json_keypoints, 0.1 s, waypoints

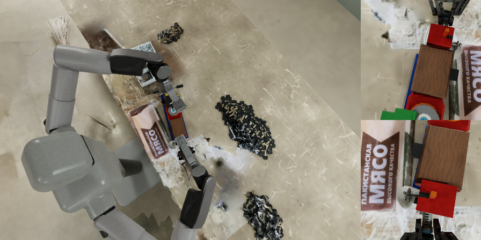R 399 -149 120, 6 54 -84, 99 -14 -1, 16. L 475 55 180, -1 -33 -94, -100 7 -1, 0. Camera 336 -203 1046, 15 20 -97, 83 -56 1
{"right": {"points": [391.6, -214.5, 220.5, 381.5, -146.6, 120.4, 417.1, -151.6, 119.8]}, "left": {"points": [476.2, 94.3, 293.0, 464.6, 55.5, 179.6, 484.5, 54.0, 179.9]}}

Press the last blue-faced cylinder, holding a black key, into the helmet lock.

{"right": {"points": [380.1, -208.8, 222.0, 387.4, -144.4, 120.5, 406.7, -149.8, 120.4]}, "left": {"points": [475.8, 94.2, 293.1, 464.2, 55.3, 179.7, 484.1, 53.8, 179.9]}}
